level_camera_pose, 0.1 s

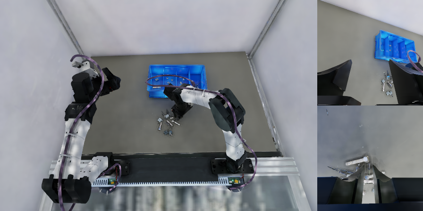R 76 936 428, 14 99 10, 68 -2 -73, 18. L -250 651 480, 13 37 92, 92 -39 3, 84. Camera 952, -4 88 47, 100 4 0
R519734357514599510568498427018 L438663370513537592592461503084

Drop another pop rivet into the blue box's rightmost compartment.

hold
